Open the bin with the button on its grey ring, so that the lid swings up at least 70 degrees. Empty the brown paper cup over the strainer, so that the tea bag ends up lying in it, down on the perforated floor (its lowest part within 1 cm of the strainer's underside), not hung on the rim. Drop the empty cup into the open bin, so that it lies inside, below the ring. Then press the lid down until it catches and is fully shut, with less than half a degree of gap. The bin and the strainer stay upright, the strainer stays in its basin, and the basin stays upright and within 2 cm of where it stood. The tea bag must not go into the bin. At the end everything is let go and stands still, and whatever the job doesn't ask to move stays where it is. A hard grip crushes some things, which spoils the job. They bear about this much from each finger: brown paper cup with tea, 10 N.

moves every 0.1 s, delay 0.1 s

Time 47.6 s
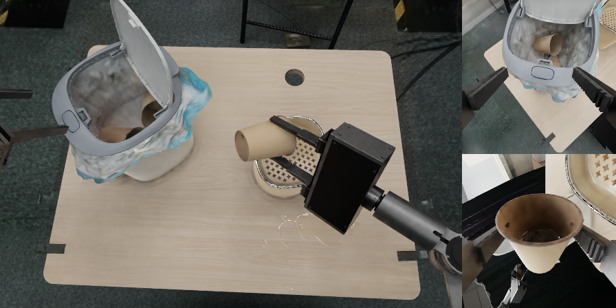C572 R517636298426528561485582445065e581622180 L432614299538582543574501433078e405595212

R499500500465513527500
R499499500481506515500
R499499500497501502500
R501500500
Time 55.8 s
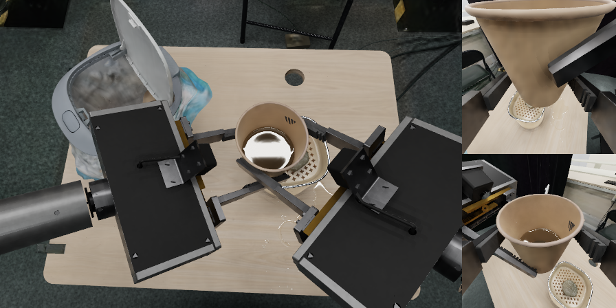C572 R511586278431538562566500575065e589612195 L514595277587535536538500407059e431616201

hold
hold
R500500500500500500527
R500500500500500500527
R499500500500500500518
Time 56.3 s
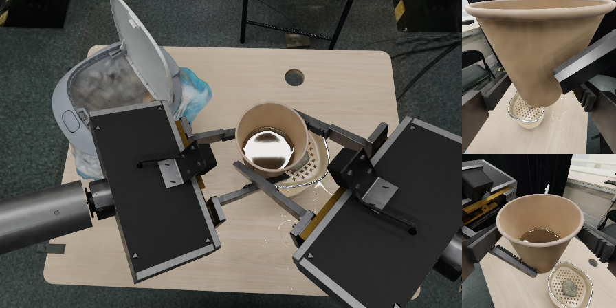C572 R511586278431538562566500575081e589612195 L514595277587535536538500407059e431616201

R500501500500500500505
hold
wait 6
R511494495e504502500
R537485482499500501500e514504500
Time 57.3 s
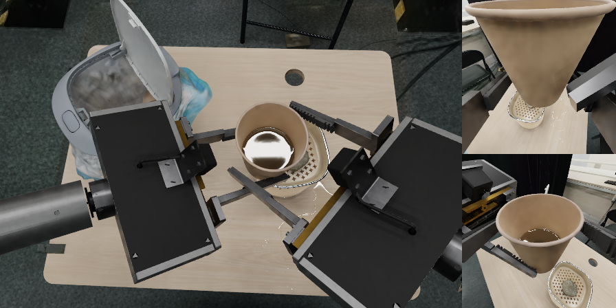C572 R511585277431538561566500575092e590612195 L514595277587535536538500407059e431616201

R556482472e521507500
R547487477501501500500e518506499
R521496490e508503499
R504500498
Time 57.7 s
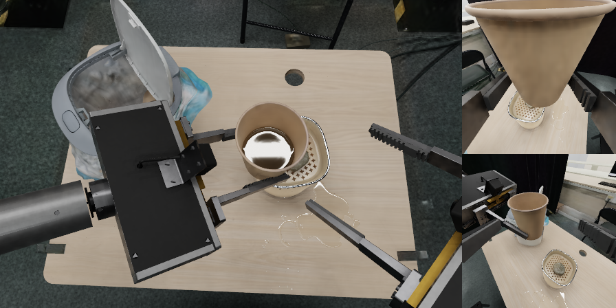C572 R529579268431537562567500574092e596614195 L514595277587535536538500407059e431616201

hold
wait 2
L485505509500497500500e494503498
L447518530499489499500e479510492
L404529547499480499500e463516484
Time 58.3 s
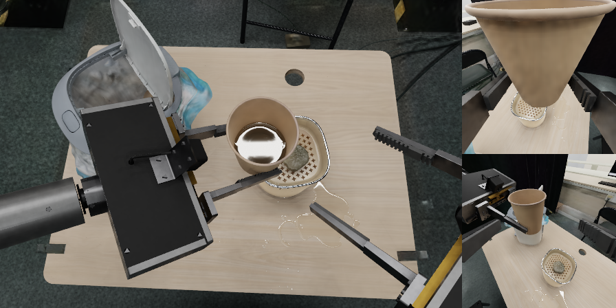C572 R530579268431537562567500574092e596614195 L508596281585534539542500409059e428617200

L378534548499475500500e456517479
L382529536500477501500e461514479
L420519519501485502500e474508485
L468507506500494501500e489503494
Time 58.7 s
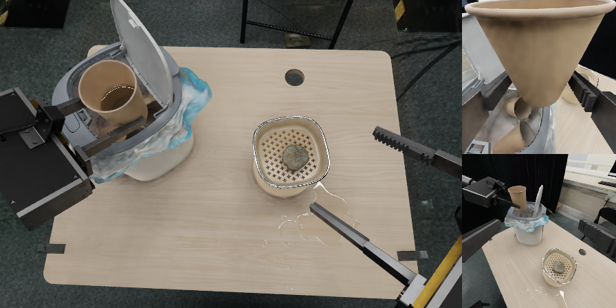C572 R530579268431537562567500574092e596614195 L462609300568535564569500427059e413622193

L494501500
hold
hold
hold
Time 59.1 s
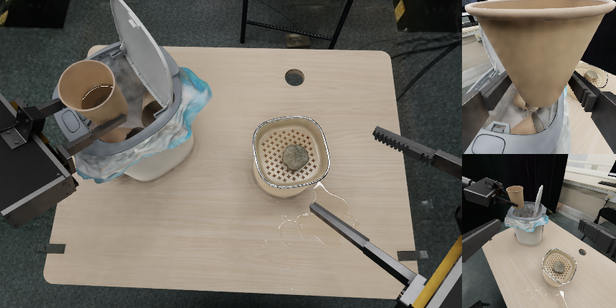C572 R530579268431537562567500574092e596614195 L457610300566535566571500430059e411623192

L493504515500495499500e505500502
L476512543500484499500e514498506
L464518557500478500500e520496509
L472515543501483501500e517496507
L489506517500493501500e508498503
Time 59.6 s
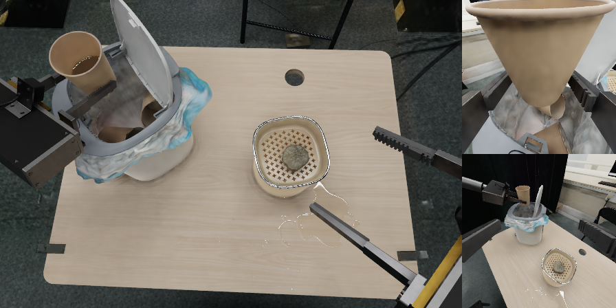C572 R530579268431537562567500574092e596614195 L448616317550535579585500447059e415622194

L498501502
hold
hold
hold
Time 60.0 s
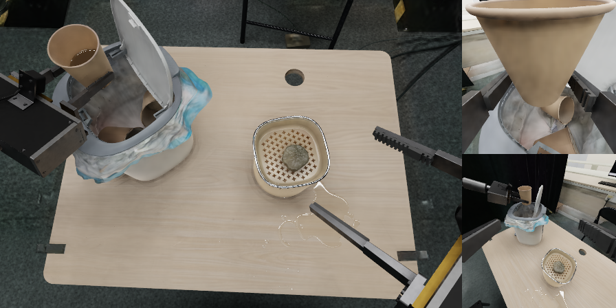C572 R530579268431537562567500574092e596614195 L447616320547536581586500450059e417622195

L500500500500500500533
L500500500500500500533
L500500500500500500523
L500500500501500500510
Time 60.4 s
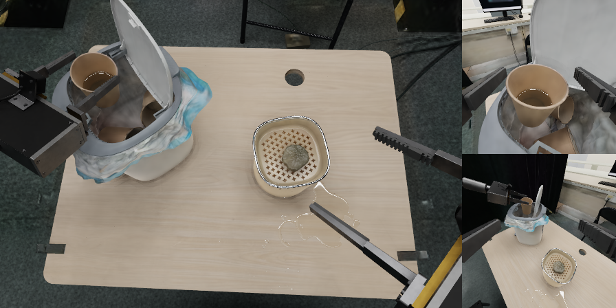C572 R530579268431537562567500574092e596614195 L447616320547536581586500450087e417622195

hold
hold
hold
hold
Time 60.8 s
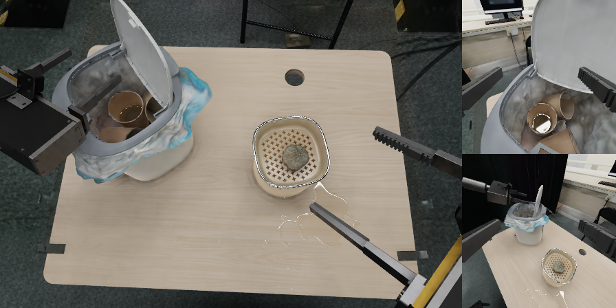C572 R530579268431537562567500574092e596614195 L446616320547535581587501450092e417622195

hold
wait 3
L504495500498500501460
L508491500496500502460
L508489500495500503460
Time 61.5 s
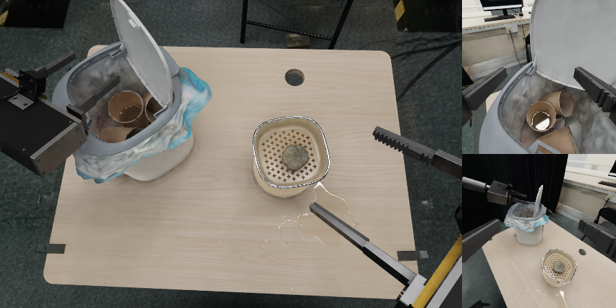C572 R530579268431537562567500574092e596614195 L447615320546537580587500450075e418621196

L507489500496500502460
L507489500496500502460
L508489500495499503460
L509488500496499503471
